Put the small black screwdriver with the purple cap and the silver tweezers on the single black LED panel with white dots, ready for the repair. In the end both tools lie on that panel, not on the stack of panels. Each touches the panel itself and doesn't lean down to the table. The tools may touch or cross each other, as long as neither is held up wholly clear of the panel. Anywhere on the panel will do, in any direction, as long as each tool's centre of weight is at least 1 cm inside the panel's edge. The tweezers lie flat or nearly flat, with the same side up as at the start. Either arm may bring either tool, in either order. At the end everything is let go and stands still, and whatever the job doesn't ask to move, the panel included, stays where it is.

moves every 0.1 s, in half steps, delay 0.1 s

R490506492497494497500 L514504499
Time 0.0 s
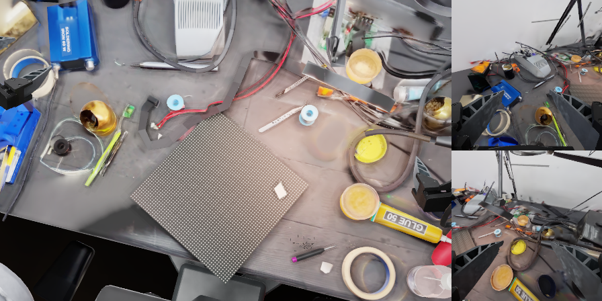C574 R584666295496559580600499506082e596600171 L421663336552555566579499439083e384624217

R478512484494488493500 L530510495498502502500
R461520472491476488500 L557520489495504503500
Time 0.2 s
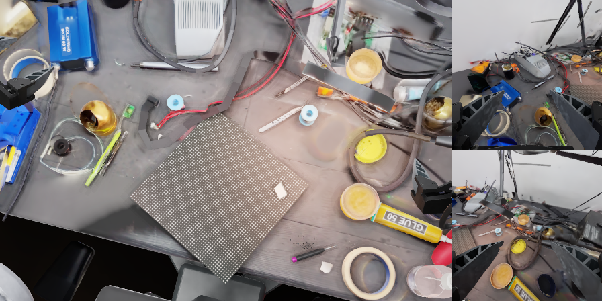C574 R583667294495560580600497509082e596599171 L422664336551555566579499439083e384624217

R451526464488466484500 L575524487495506505500
R443532458483458479492 L603528485494510508494
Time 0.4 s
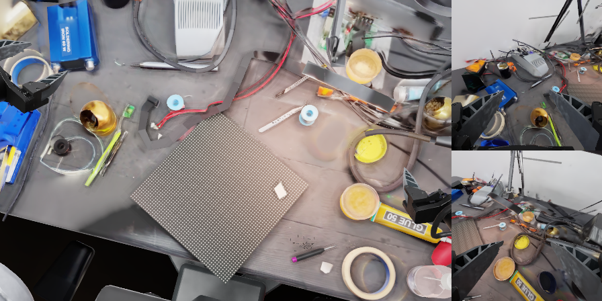C574 R578669291490563577598492519082e596598171 L428666335551557564579499438083e384625217

R439534456480452476492 L617534482492512510494
R437532457480450476488 L627534479490514510489
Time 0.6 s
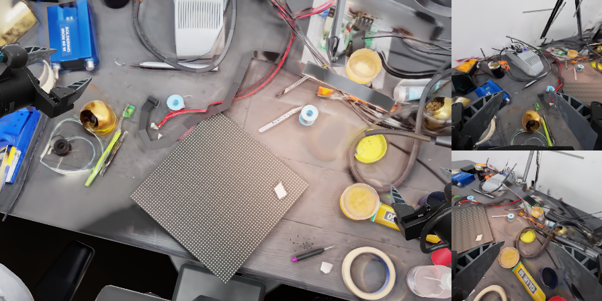C574 R573673287484569570592485535077e597596172 L439670334551561561577500436079e384626220

R439530458482448473492 L625536480490514510491
R442528460482448473488 L627532481490516510487
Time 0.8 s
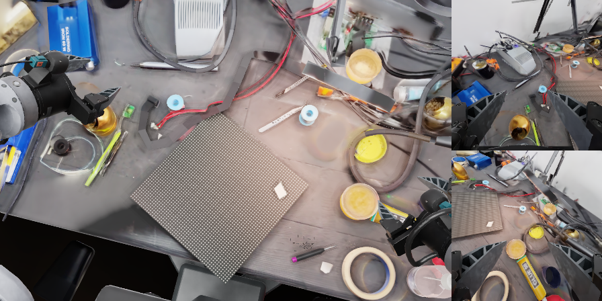C574 R567676282479576562582479553070e599594174 L451674332550565557574501433072e384628226

R442528460480448476491 L625532482490514510491
R442528462480448476488 L627528483490514510487
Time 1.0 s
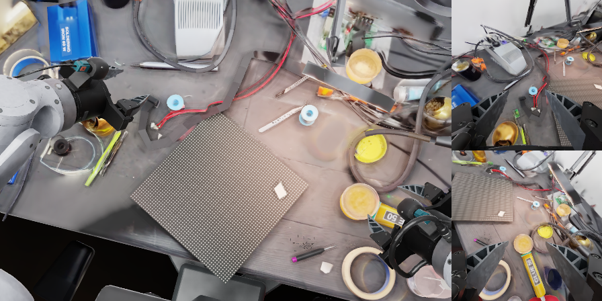C574 R562679278476582552569476569062e602593179 L463678329549570551571501430064e386632233

R443528464480448476492 L627530483490514510490e553552588
R443530464482448475489 L628528485492514510487e560544593
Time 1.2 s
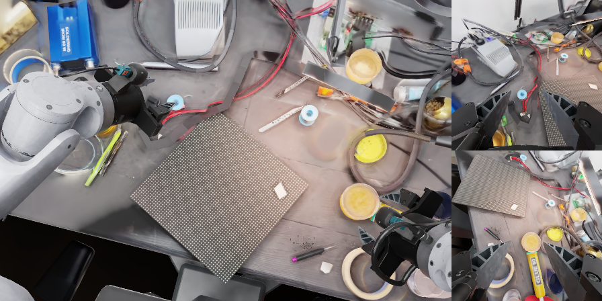C574 R557682274476588541553476582055e605592185 L475682327548575546568501427056e391637242

R443532464482446475492 L626532484490516510491
R443540464480446476489 L626536488490514509489
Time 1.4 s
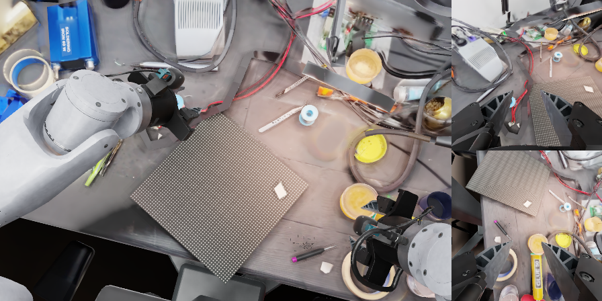C574 R552686270478593531534478591048e608593194 L488686325547578541565501424048e396641251

R445544467480446476492 L617542492492514512493
R452558468480446474490 L612554497492514512494
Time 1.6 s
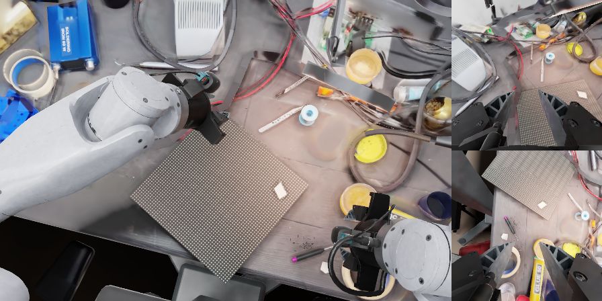C574 R547690267482596521515482597041e610594206 L500691324546582535561500421041e403642263

R456568471482446473493 L608564504494512510500
R464572477483450477500 L585572512495508507500
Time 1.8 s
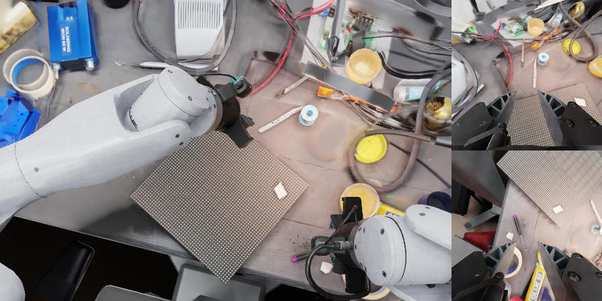C574 R543696264489599511495488599034e609596221 L511697324544584531558500418038e412643271

R474574483483456481500 L569572513495506505500e569496550
R486568491489472486500 L545562516e549486544
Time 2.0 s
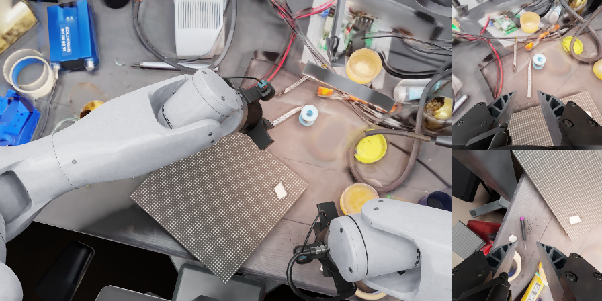C574 R540703262496600504478495598032e606599235 L519705324543586528556499417037e420644275

R490562494494484493500 L529550520
R497544497498494498500 L517536512
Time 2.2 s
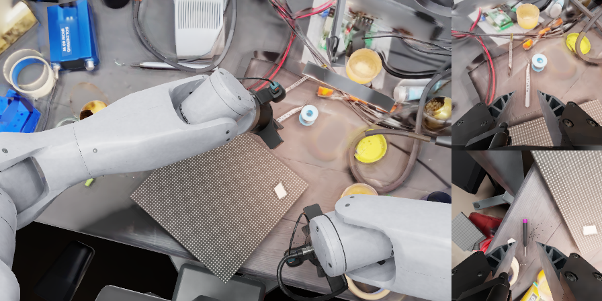C574 R539710261499600501470499596032e602602243 L523710326542586527555500416037e424643279

R499528496 L512522508
R500514498 L507510505e507490513
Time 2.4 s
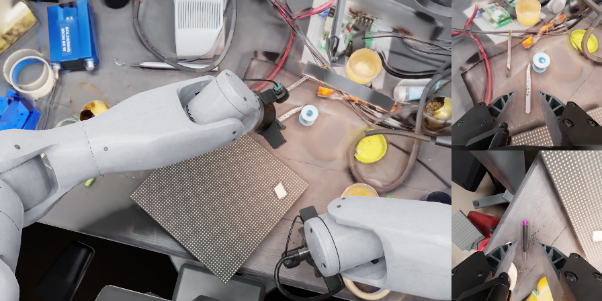C574 R539714261500600500469500595032e601604245 L524714327542587527555500416037e427643280

R498506498 L504502501e501490512
hold
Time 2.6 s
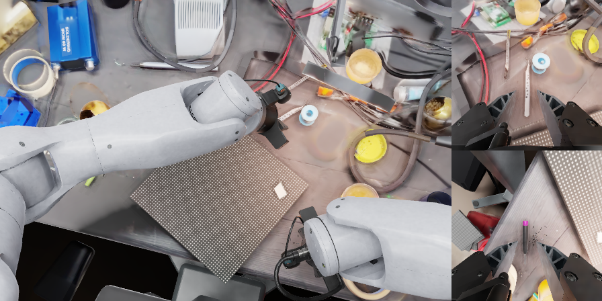C574 R539715261500600500469500595032e601605245 L525715327542587527555499416037e427643281

L497500503
hold
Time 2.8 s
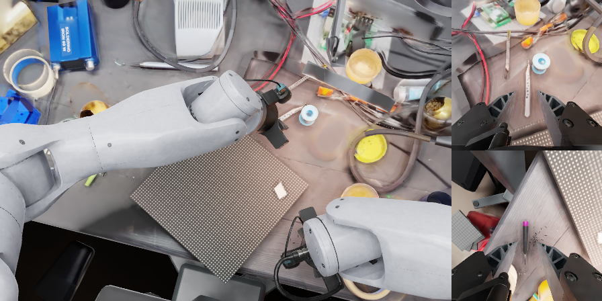C574 R539715261500600500469500595032e601605245 L525714328542587527555500416037e427642282

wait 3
R499502496 L502504502
R497504495 L504508501500502500500
R499504494 L504508501
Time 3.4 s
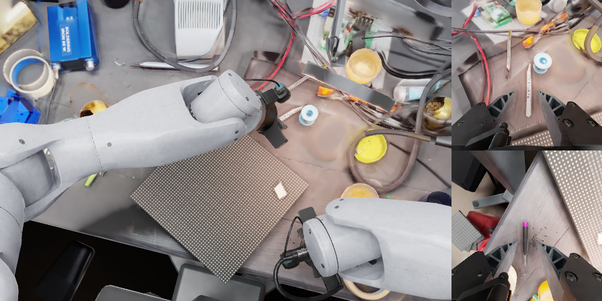C574 R539715260500600500469500595032e601605245 L525715328542587527555500416037e427642282

R497506495 L507506503500504500500e504486518
R497508497 L509508502e507482521
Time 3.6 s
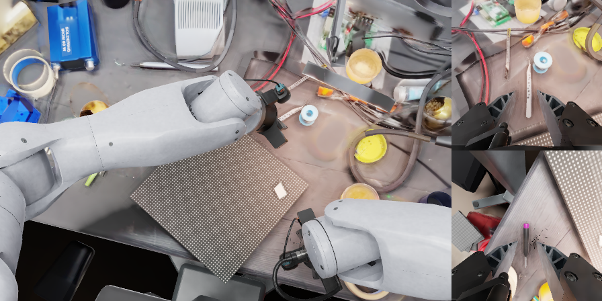C574 R538715260499600500469500595032e600606245 L526716328542587527554500416037e428641283

R497506497 L503506503
R500504500 L500506502
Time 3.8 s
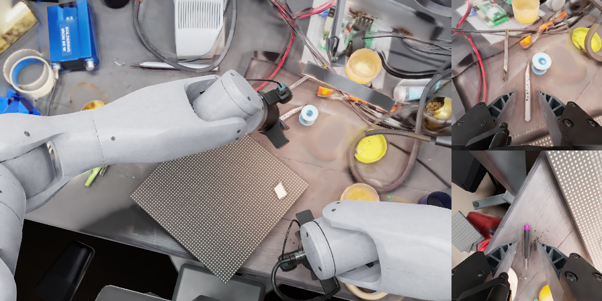C574 R538716260499600500469500595032e600606246 L526717328543587526553500415037e428640285

R500506500 L502506502
R500506500 L504506499
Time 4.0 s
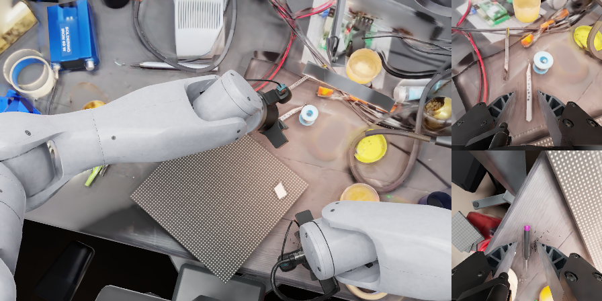C574 R538717260500600500469500595032e600607246 L526717329542587526553500415037e429640285

R500506500 L504504499e505490511
R502506500 L506504499e503488514
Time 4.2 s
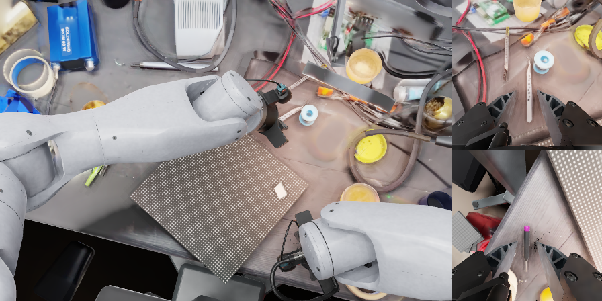C574 R538717260500600500469500595032e600607246 L526718328542587526553500415037e429639285

R500506500 L501504504
R500506500 L498506502
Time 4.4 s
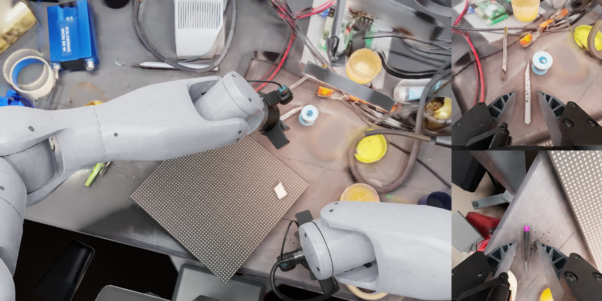C574 R538718260500600500469500595032e599607246 L527718329543587526553500415037e429638286

R500504500 L500506498
R500504500 L499508496
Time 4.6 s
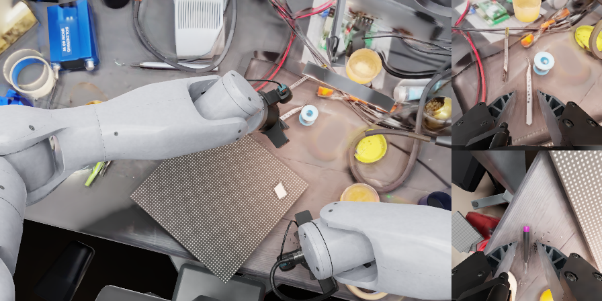C574 R538718260500600500469500595032e599608246 L527718329543586527553500415037e429638287

R500500500 L500500500
hold
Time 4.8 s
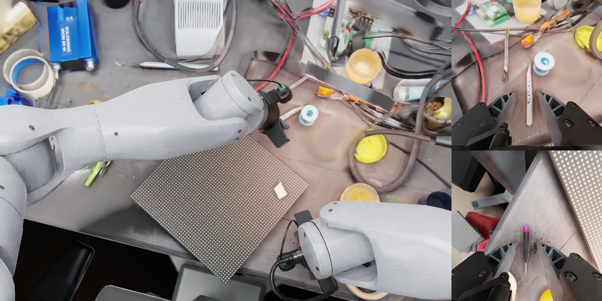C574 R538718260500600500469500595032e599608246 L527718329543586527553500415037e429638287

R500498500
R502496500
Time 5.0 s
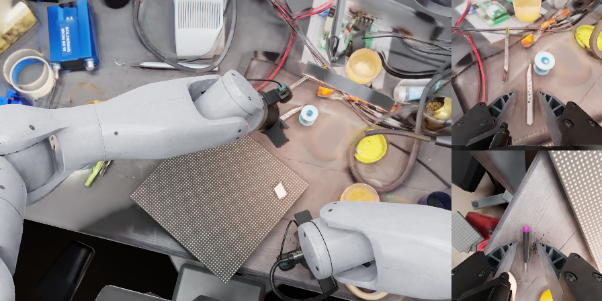C574 R538718260500600500469500595032e599608246 L527718329542586527553500415037e429638287

R502494500
R502496498
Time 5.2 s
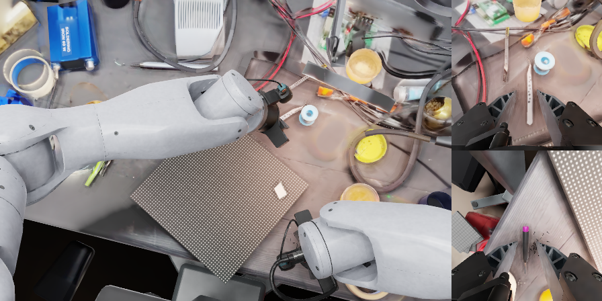C574 R538718260500600500469500595032e599607246 L526718329542587527553500415037e429638287

hold
hold
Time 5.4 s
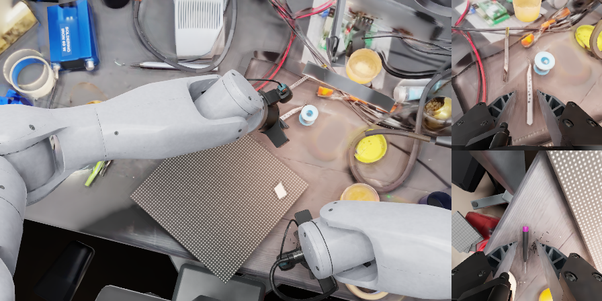C574 R538718260500600500469500595032e599607246 L527718329542587527553500415037e429638287

hold
R502500498500500500486 L502500500500500498485
R502500500500500500486 L500500500500500498485
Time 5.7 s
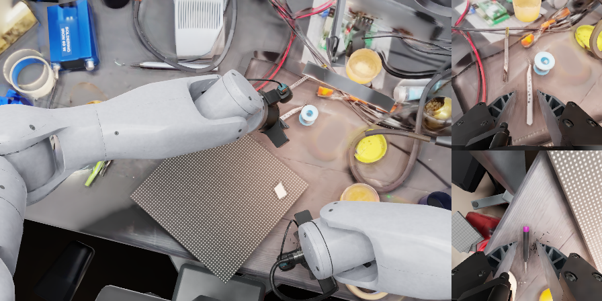C574 R538718260500600500469500595029e599607246 L527718329543587526553500415033e429638287

R502500500500500500475 L498500500502500500470
R500500500500500500481 L498500500502500500477
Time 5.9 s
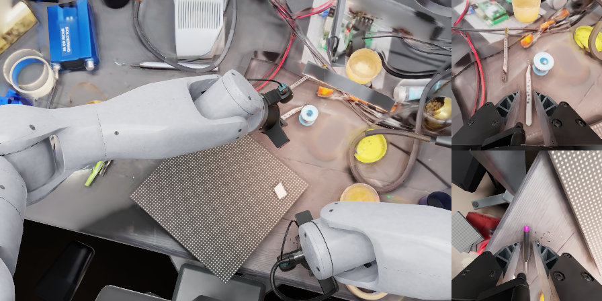C574 R538718260500600500469500595014e599607246 L527718329543586526553499415016e429638287

R500500500500500500491 L498500500500500500491
R500500500500500500491 L498500502500500500492
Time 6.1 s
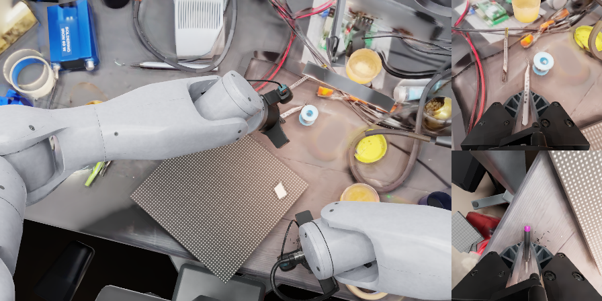C574 R538718260500600500469500595010e600607246 L527718329543586527553500415009e429638287

R500500500500500500491 L498500502500500500492
L498500502500498500492
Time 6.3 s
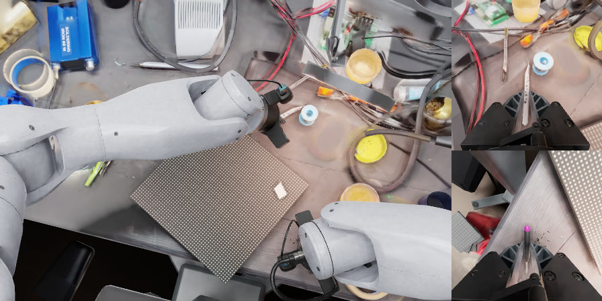C574 R538718260500600500469500595010e600607246 L527718329543586526553499415009e429638287

R500492500 L496490499
R500486500 L495480495
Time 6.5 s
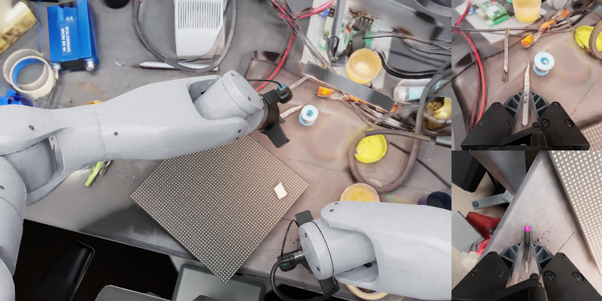C574 R538718259500600500469500595009e600607246 L526718329543586527553500415009e429638287

R500470502 L483458489
R500458502 L471444482e454476504
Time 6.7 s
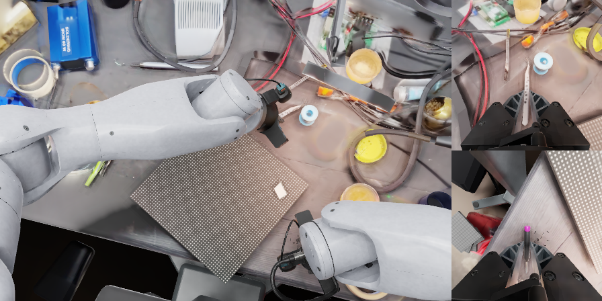C574 R538716259499600499469500595010e600606246 L525715328543586527554500416009e427637287

R478448513 L440448460e422470491
R460442521 L411458444
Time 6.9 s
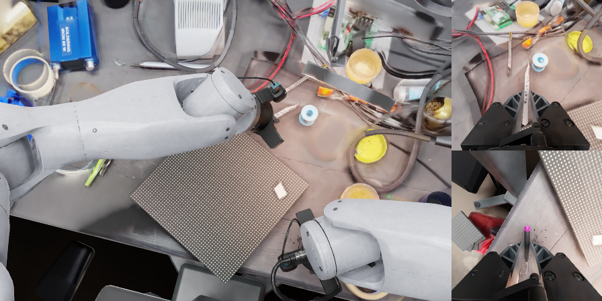C574 R537711259500600499469501595010e600604246 L521710326543586527554499416009e421635286

R432462534502500502491 L392480432
R419486539502502500491 L392490430
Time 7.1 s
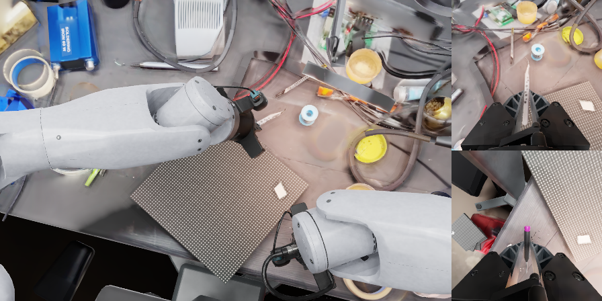C574 R532706262500600499470501595010e599603249 L512706319543586527554500416009e410632283

R412502536 L389498429500502502492
R409506535 L389502427
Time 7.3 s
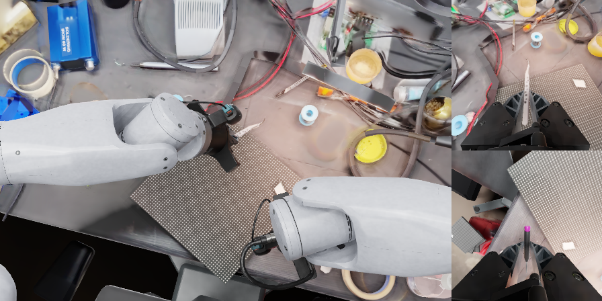C574 R525705266501600500471501596010e593605256 L501705313543586527553500415009e400627278

R421516530500500502491 L401512434
R430522526 L413520442
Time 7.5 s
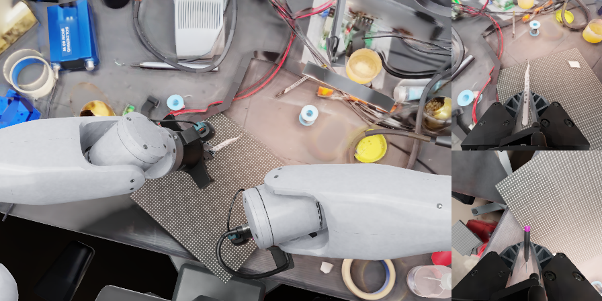C574 R516706269500600500472500596010e587608262 L490705306543586527553500415009e391622272

R452526521e437500549 L434528455
R465528518e450504534 L449534466
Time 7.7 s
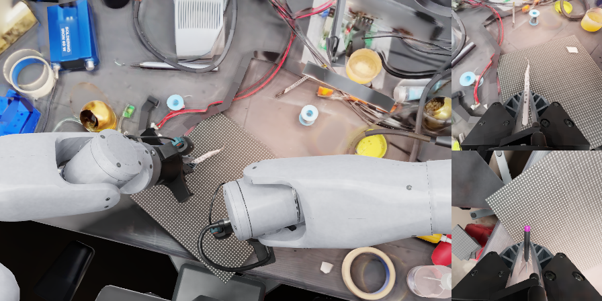C574 R510708271499600499472501596010e581609267 L482708301543586527553500415009e386617268

R480522513 L470528478
R487516505 L483522488
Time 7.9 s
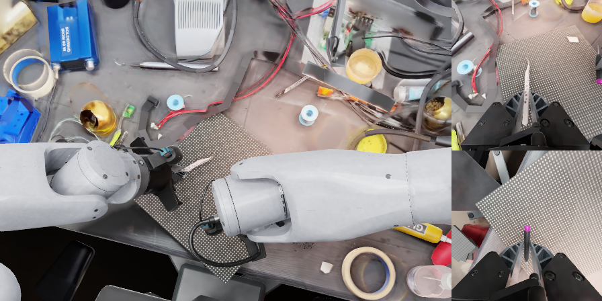C574 R507710273500600500472500596010e577609270 L478711298543586527553500415009e384615266

R494508499 L495510495
R496504499
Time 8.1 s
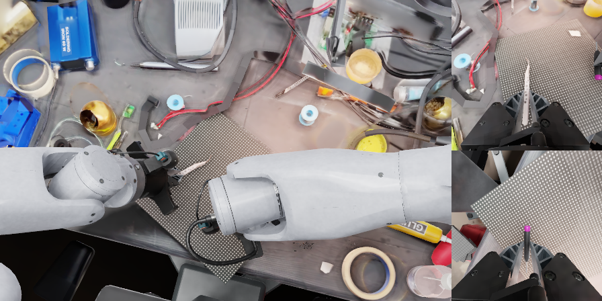C574 R506712274500600500471500596010e575610271 L477712297543586527553500415009e384615265

hold
hold
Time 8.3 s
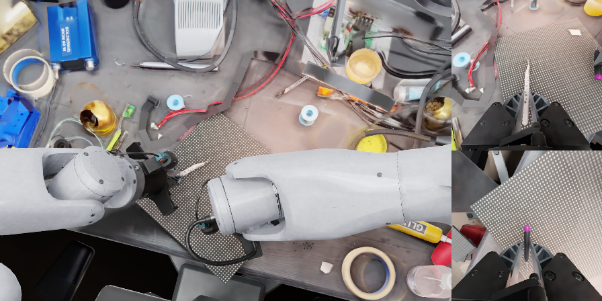C574 R506712274500600500471500596010e575610271 L476713297543586527553500415009e384615265

R498506498500502500491
R498510498
R500508500
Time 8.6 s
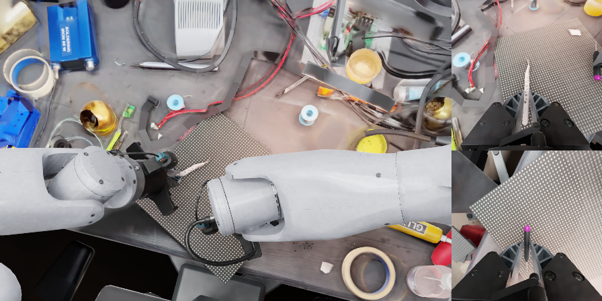C574 R506712274500600500472500596010e575611270 L476713297543586527553500415009e384615265

R500506500 L502502500
R500506500e488488511 L500504500
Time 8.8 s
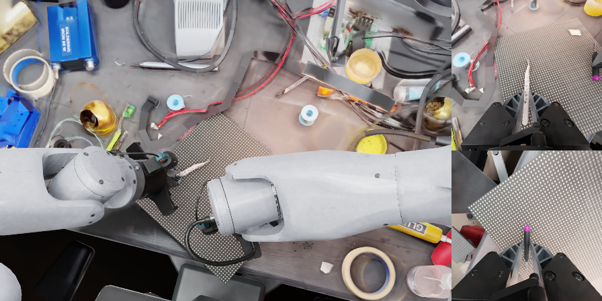C574 R506713274500600500472500596010e575611271 L476713297543586527553500415009e384615265

R500506500e487486513 L502504500
R500500500500500500491 L500500500
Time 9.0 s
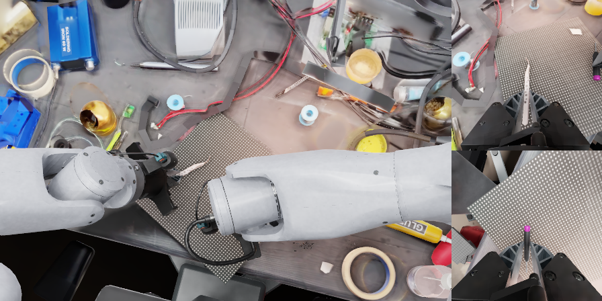C574 R506713274500600500473500596010e574610271 L476713297543586527553500415009e384615265

L500500500
R500498500
